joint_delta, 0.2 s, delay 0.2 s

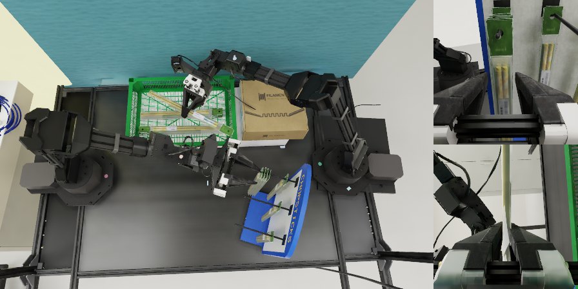R joints -29 38 -24 82 91 -13, 128 83 233, -84 52 -13, 11 -8 -99, 3. L joints -2 13 21 29 -37 -22, -78 -107 270, -32 -95 0, -95 32 -1, 31. Camera -251 1 1032, 33 -1 -95, -4 -100 0

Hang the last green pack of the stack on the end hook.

R500500500500500500497 L500453550497527511516
